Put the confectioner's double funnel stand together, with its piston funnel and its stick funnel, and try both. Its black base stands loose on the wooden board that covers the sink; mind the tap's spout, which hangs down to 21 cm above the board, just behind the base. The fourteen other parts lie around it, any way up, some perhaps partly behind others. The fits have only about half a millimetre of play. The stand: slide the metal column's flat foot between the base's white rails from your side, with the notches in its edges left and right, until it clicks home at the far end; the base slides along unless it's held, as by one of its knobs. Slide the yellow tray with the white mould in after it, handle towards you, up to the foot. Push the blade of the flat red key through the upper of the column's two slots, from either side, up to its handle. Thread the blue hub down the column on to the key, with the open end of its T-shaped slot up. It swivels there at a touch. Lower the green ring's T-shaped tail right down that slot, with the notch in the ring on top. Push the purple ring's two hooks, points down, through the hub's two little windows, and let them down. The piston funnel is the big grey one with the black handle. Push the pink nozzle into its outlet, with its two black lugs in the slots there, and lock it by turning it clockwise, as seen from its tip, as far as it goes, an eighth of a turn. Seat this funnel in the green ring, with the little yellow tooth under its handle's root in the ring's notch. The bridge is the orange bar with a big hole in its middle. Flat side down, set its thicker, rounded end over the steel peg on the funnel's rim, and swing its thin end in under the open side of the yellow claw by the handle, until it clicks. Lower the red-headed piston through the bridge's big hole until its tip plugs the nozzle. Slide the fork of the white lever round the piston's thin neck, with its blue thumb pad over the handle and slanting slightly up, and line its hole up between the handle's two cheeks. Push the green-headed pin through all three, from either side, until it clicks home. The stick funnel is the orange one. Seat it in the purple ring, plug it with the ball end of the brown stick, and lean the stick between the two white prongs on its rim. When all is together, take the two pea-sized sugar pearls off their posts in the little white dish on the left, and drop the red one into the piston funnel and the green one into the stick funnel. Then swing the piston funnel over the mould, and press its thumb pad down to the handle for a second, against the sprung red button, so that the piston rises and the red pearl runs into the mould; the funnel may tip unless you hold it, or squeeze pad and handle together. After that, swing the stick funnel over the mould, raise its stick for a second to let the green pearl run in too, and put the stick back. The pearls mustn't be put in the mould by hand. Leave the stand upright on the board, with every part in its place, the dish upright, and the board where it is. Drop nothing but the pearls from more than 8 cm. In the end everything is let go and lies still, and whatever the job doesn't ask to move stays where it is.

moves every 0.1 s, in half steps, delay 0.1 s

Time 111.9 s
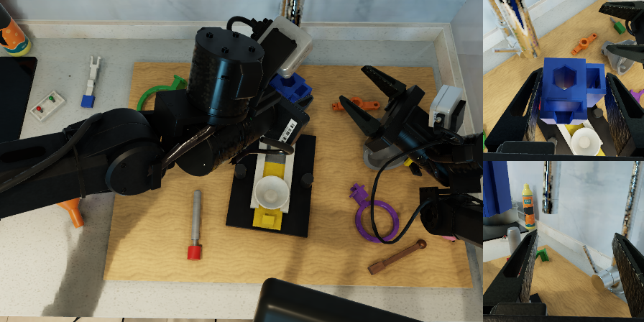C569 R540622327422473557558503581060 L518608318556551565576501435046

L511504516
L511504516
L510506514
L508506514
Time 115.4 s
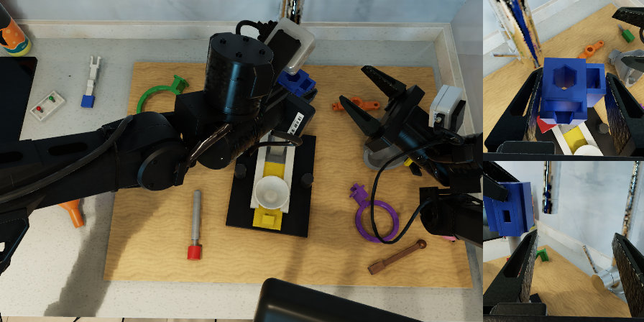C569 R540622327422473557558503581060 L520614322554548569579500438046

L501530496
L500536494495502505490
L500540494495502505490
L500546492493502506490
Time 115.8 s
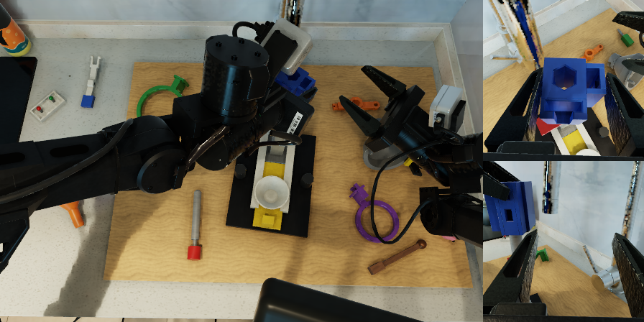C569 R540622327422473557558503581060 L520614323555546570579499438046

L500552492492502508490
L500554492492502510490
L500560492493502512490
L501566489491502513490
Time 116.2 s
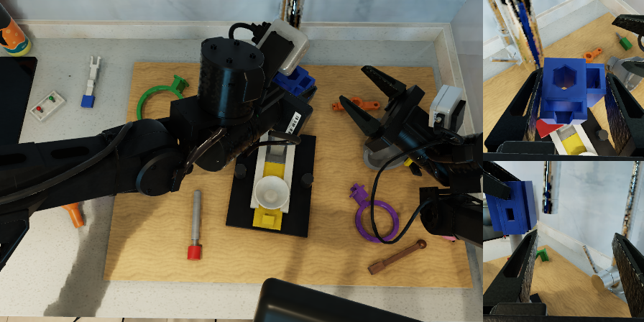C569 R540622327422473557558503581060 L520614323556543570579498438046

L501570489491502513490
L501576487490502515490
L501582487488504516490
L499584488488504516490
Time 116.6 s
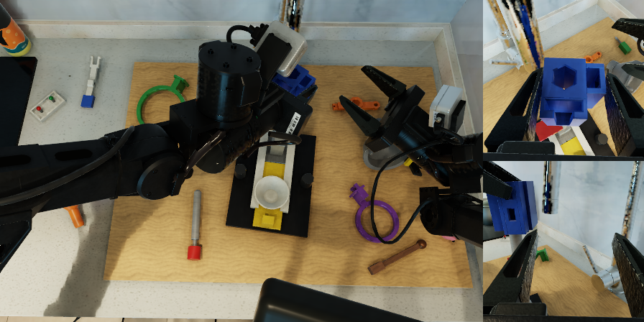C569 R540622327422473557558503581060 L520614324557541571579497438046

L500500500500500500490
L500500500500500500490
L500508500
L501510498
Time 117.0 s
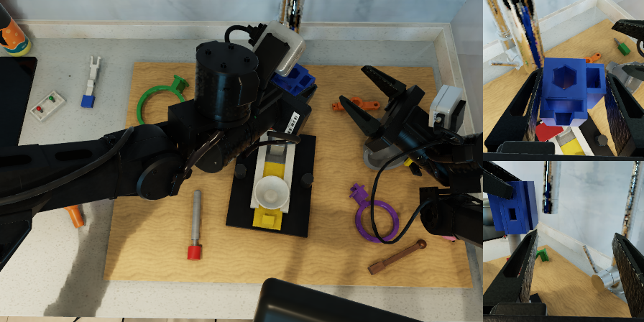C569 R540622327422473557558503581060 L520614324557541571579497438046

L501508498
L501508498
L501498498
L501486496
L501488498
L501490498
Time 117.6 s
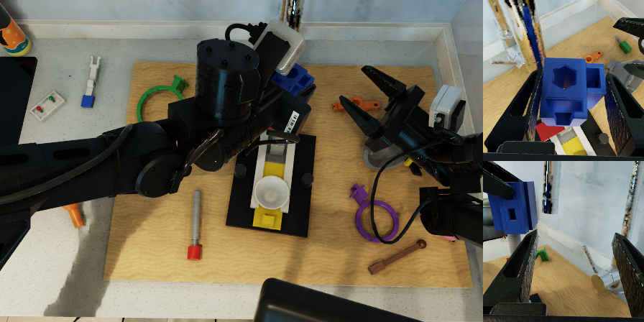C569 R540622327422473557558503581060 L519614324557542571579497438046

L501494498
L499496498
L500496500
L500496500
hold
L500496500
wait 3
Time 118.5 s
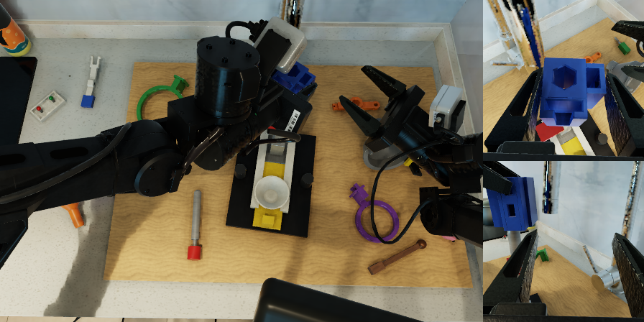C569 R540622327422473557558503581060 L519613324557542571579497438046

hold
L500498494
L499496490499502504490
L499496488498502507490
L499496488498502507490
L499492490497502505490
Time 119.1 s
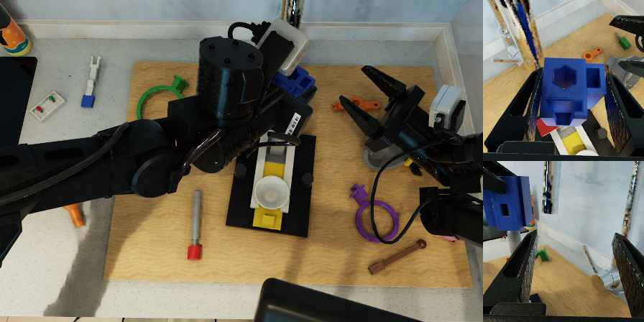C569 R540622327422473557558503581060 L519612322556545570578499438046

L499492490497502505490
L499500496
L502508499
L501516502499500502490
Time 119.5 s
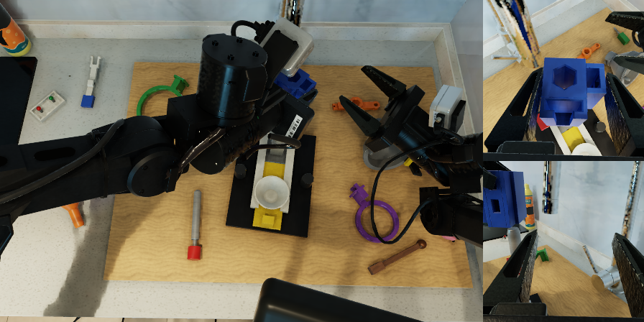C569 R540622327422473557558503581060 L519611321556546569578500437046

L501520502
L502518501
L502514501
L501510502
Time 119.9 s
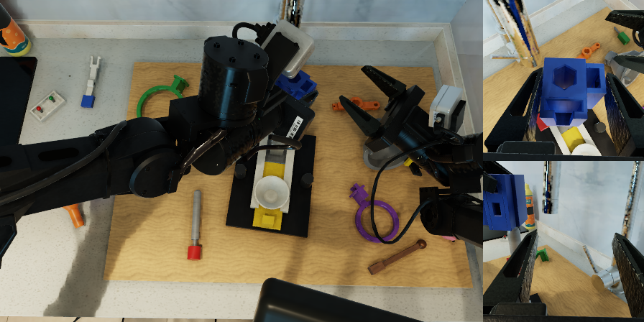C569 R540622327422473557558503581060 L520613320555547569578500437046

L501508502
L498508501
L500506500
hold
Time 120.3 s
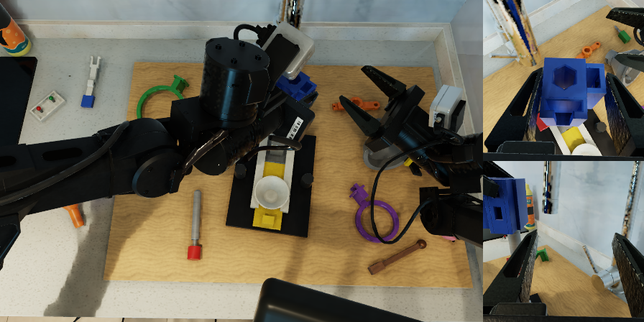C569 R540622327422473557558503581060 L520614320555547568578500437046

hold
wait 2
L498494501
L494490500501502498490
L494486502
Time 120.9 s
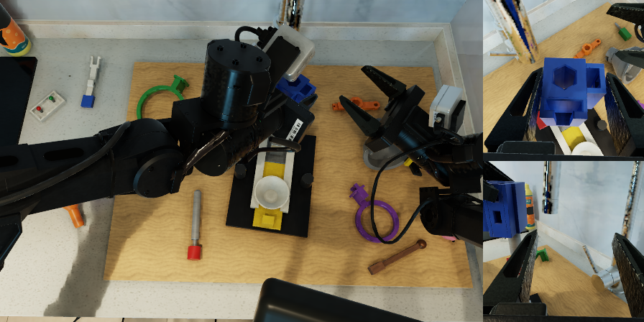C569 R540622327422473557558503581060 L519613320556547568577500436046

L492482502503500497490
L494484502503502497490
L496494501
L498502501502502499490
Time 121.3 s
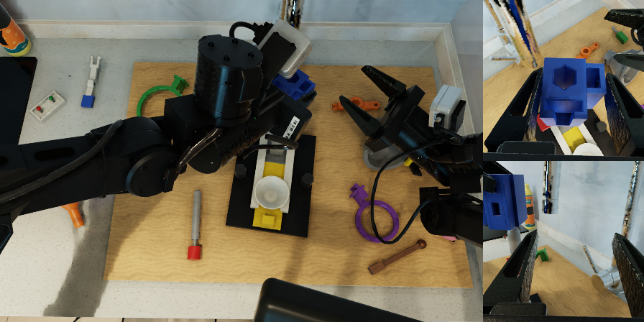C569 R540622327422473557558503581060 L519612321558546568576500435046

L502506499
L502508499
L504508499500502500490
L502514499
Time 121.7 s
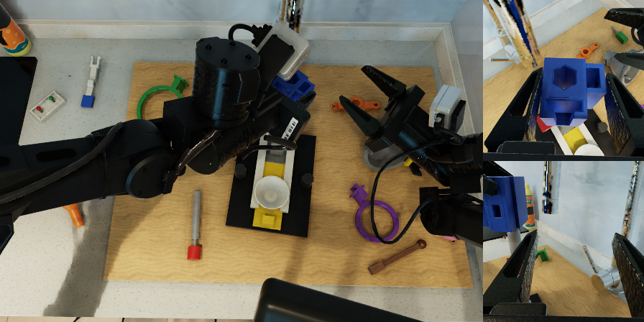C569 R540622327422473557558503581060 L519613320558545567575500434046

L500514500
L500516500
L500514500
L500514500
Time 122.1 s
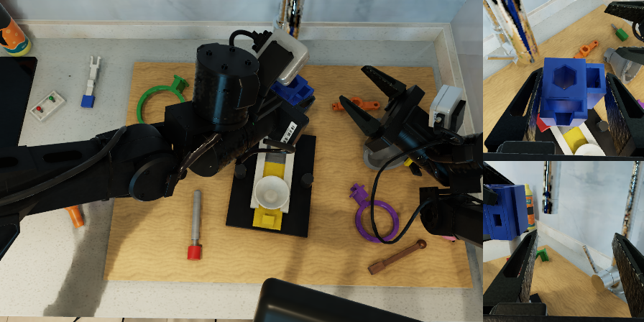C569 R540622327422473557558503581060 L519616320559545567575500434046

L500516500
L500516500
L500516500
L500516500
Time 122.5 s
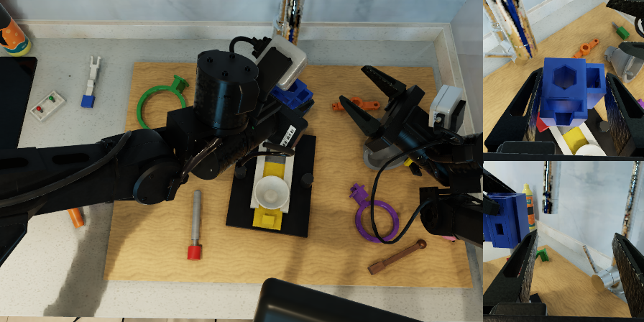C569 R540622327422473557558503581060 L519618320559545567575500434046

L500514500
L500516500
L500516500
L500514500
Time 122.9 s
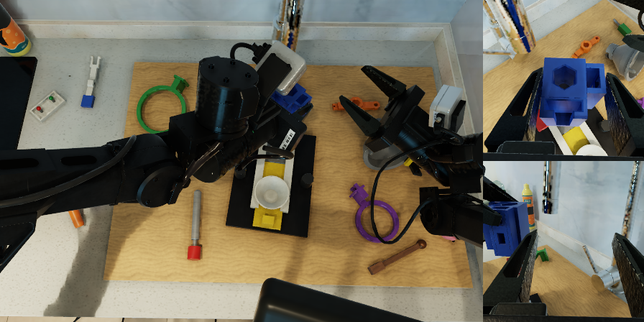C569 R540622327422473557558503581060 L519621320559545567575500434046

L500514500
L500516500
L500516500
L500516500
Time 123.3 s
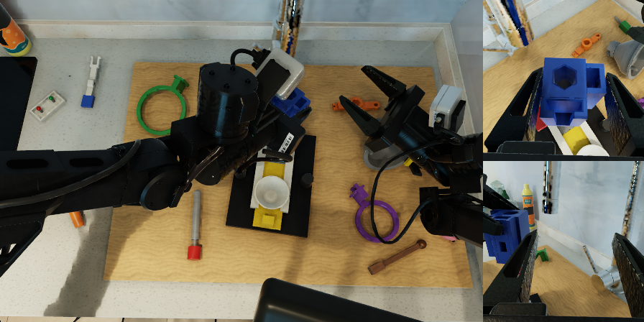C569 R540622327422473557558503581060 L519623320559545567575500434046

L500516500
L500514500
L500514500
L500516500
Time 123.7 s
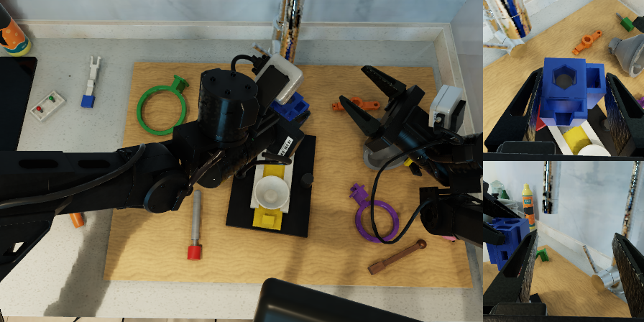C569 R540622327422473557558503581060 L519626320559546567575500434046

L500514500
L500514500
L500516500
L500514500
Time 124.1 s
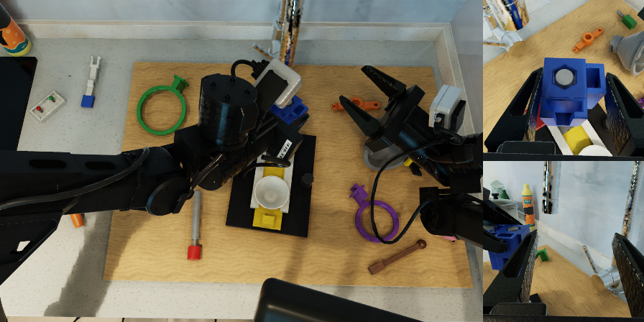C569 R540622327422473557558503581060 L519628320559545567575500434046

L500516500
L500516500
L500514500
L500510500
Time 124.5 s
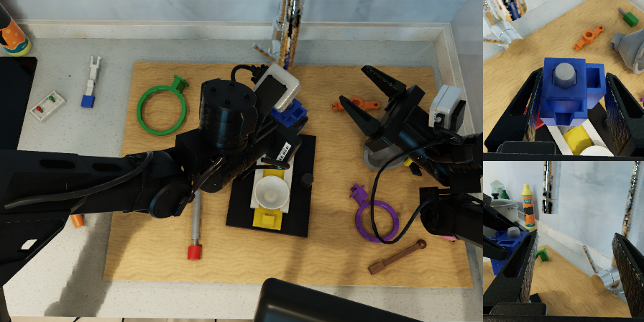C569 R540622327422473557558503581060 L519630321559545567575500434046

L500510500
L500510500
L500510500
L499510498
L499510498
L500510500
L500510500
L500508500498500501518
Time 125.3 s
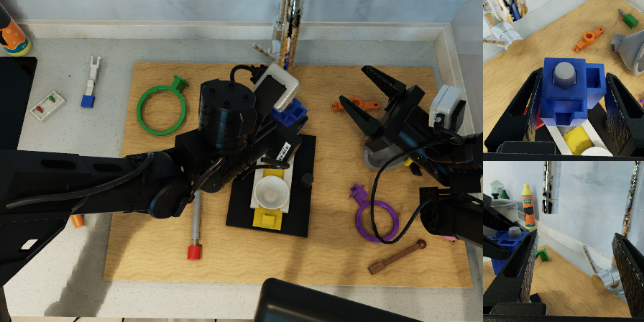C569 R540622327422473557558503581060 L519630321559544567575500434048

L500508500498500501518
L499506498499500502513
L499492498
L500488500
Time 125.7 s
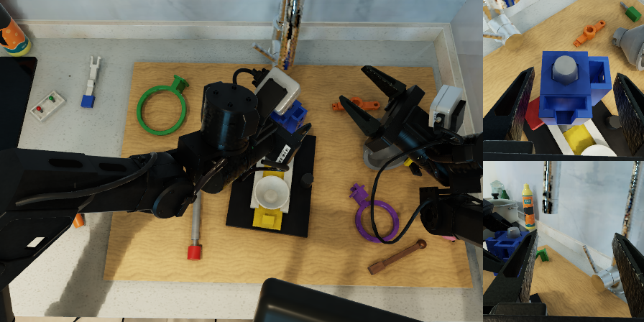C569 R540622327422473557558503581060 L519633321558547566575501434062

L499490502
L498494501
L500496500
hold
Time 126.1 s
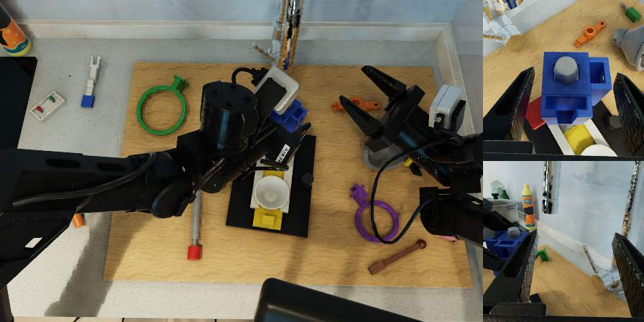C569 R540622327422473557558503581060 L519632321558546567575501434062

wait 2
R500500492481494505500 L491488488
R499502482463490510500 L481476474501500498500
R501500473449486512495 L462470459499500498500
R502504468442484514495 L447470450496498501500
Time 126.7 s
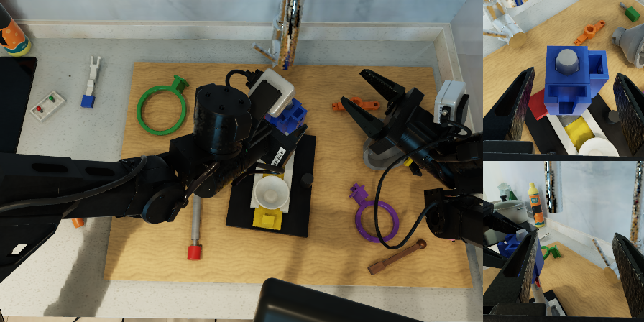C569 R540622324420480557552524582058 L516630317558546567575501434062

R502506468438486515494 L418496473486494508493
R501506466435486514500 L396522497478492512493
R501506465435486514495 L388546522474486518489
R503504466436488515500 L394558531472486520492
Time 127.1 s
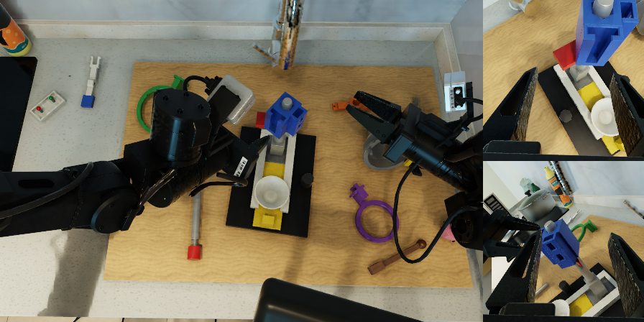C569 R540623318415497553539564566051 L498633314551560562579498438053

R502504468436490515495 L405568538473486522489
R502504470435492514500 L409574546475486521493
R502502470435494514495 L416584548472488520490
R502498470436494515500 L419590547472488520493
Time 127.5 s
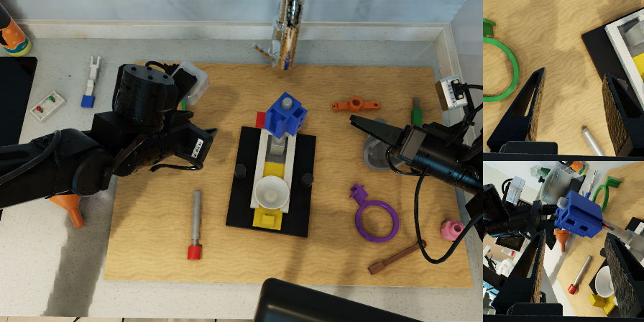C569 R540625311411513545526594524045 L478648323535578552584498446039

R502498470436496515495 L434590547476488519493
R502502470437496513500 L448590543478490516500
R502500470437496513500 L472576535484494509500
R502500470435498514500 L488564530491498505500
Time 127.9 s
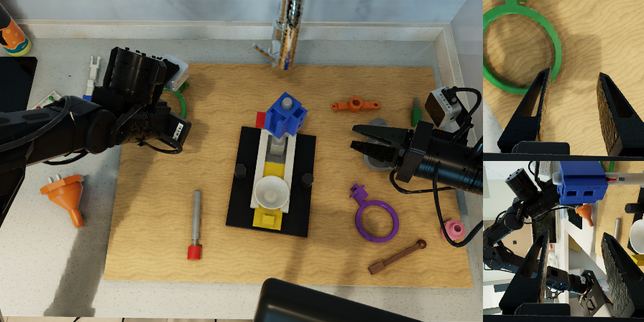C569 R540626305409522535517597484041 L470661331525585546588500452034

R503502472435500512495 L498540515
R503506472435500512495 L499520504
R503504472435502512495 L500506500
R500508471434502510500
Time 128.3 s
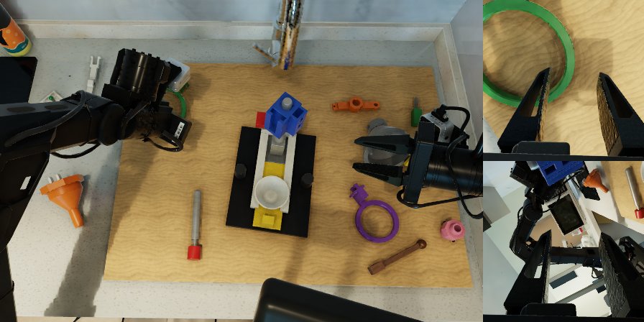C569 R540627299407528524509580441036 L469665332524587543587500451034

R500506471434502510495
R501504473434502510500
R501504473434504508495
R501504473434504508500
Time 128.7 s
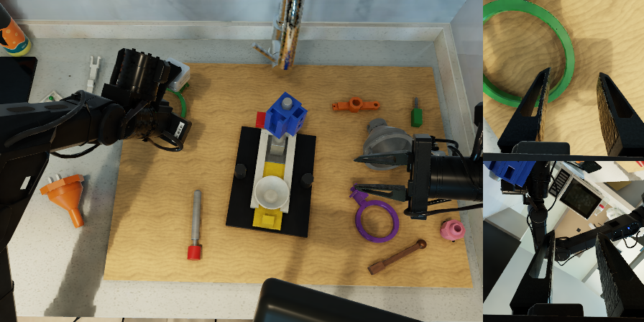C569 R540628292405530510502538407029 L469665332524587543587500451034

R503504472434504508495
R503506472433504506500
R501506473435504505500
R501504473435506505500
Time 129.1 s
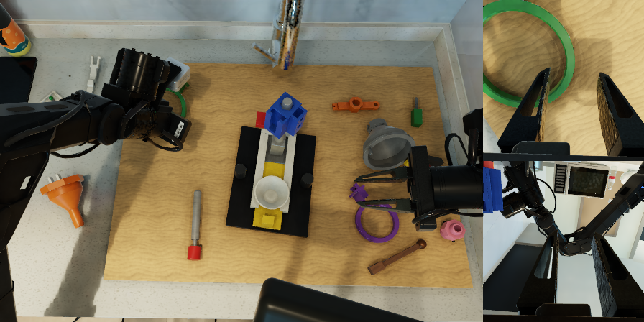C569 R540628286404528500499496400026 L469665332524587543587500451034

R501504475439506504500
R502504477445504503500
R502504483459502501500
R501504489469502500500
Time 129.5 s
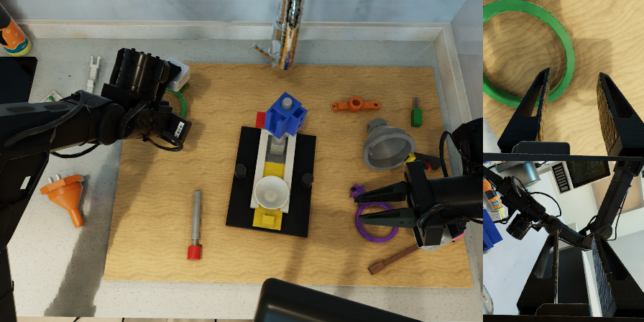C569 R540629281404525492496456410026 L469665332524587543587500451034

R501502496484502500500
hold
hold
hold
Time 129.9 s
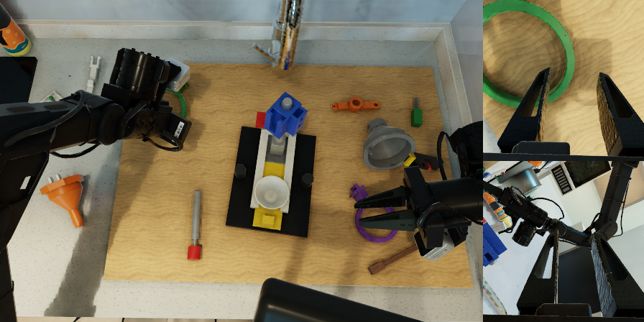C569 R541629281403525491496452412026 L469665333524587544587500451034

L502512506
L503522510
L505528509501502502500
L504526505
L503518503
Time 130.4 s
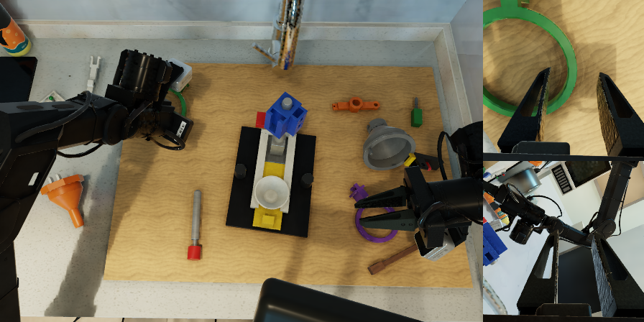C569 R541629281403525491496452412026 L470669334525586544587501450034

L504516505
L504516505
L505518505
L505518505
